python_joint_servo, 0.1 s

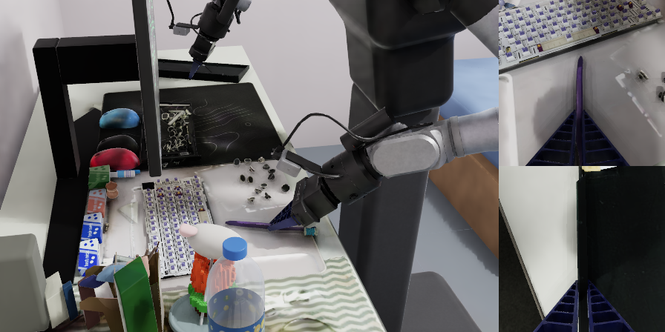R joints -41 -78 100 -45 -9 -20 27, 306 -680 14, 46 -20 -87, -39 -92 0, 12. L joints 35 23 -28 -120 -9 22 78, 231 136 11, 73 -27 -63, -36 -93 -1, 9. Camera 444 1051 688, -16 -85 -50, -98 18 0
right.servo_j([-0.712, -1.365, 1.739, -0.785, -0.166, -0.354, 0.474])
right.gripper.move(0.012)
left.servo_j([0.614, 0.394, -0.488, -2.097, -0.164, 0.381, 1.367])
left.gripper.move(0.009)

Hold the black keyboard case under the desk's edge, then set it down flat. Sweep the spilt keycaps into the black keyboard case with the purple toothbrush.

right.servo_j([-0.714, -1.368, 1.739, -0.791, -0.165, -0.352, 0.474])
right.gripper.move(0.000)
left.servo_j([0.613, 0.395, -0.488, -2.097, -0.164, 0.380, 1.367])
left.gripper.move(0.000)
